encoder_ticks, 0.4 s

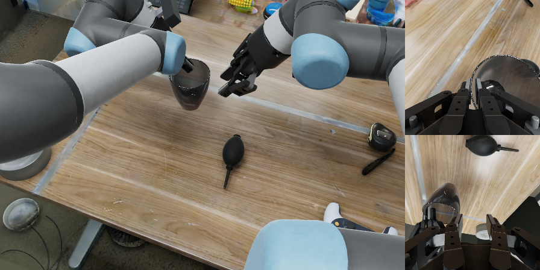R joints -169 -67 81 -104 -57 87, 582 133 260, -10 54 -84, -97 -23 -3, 36. L joints -179 -63 93 -135 -122 55, 685 268 167, 23 -52 -82, -86 -50 8, 7. Camera 34 -19 870, 54 20 -81, 35 -94 0
124,1281,2970,869,1401,3037,36,13,1336,3102,513,660,2677,7

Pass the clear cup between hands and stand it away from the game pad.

82,1264,3007,849,1396,3044,36,13,1336,3102,513,660,2677,0
